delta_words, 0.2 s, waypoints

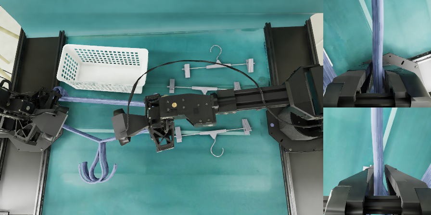R -26 646 105, -16 99 -4, -26 0 97, 4. L -322 630 121, 16 99 -5, -37 1 -93, 4. Camera 799, -1 97 26, 100 1 0

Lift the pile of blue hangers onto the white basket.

R left 6 up 16 away 36 tipleft 1 close 4 L left 9 up 6 away 38 tipnear 1 ccw 1 close 4
